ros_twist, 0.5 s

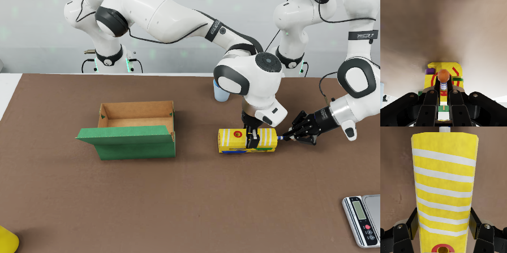R 488 159 47, 0 1 -100, 100 4 0, 69. L 484 295 57, 2 -72 -69, 100 1 1, 11. Camera 1064 -33 896, -59 -1 -81, -1 100 0

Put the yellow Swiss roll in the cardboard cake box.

right_twist: {linear: {x: 0.000, y: -0.001, z: 0.000}, angular: {x: 0.00, y: 0.00, z: -0.01}}
right_gripper: {position: 0.028}
left_twist: {linear: {x: 0.001, y: -0.026, z: 0.000}, angular: {x: 0.00, y: 0.00, z: 0.00}}
left_gripper: {position: 0.000}
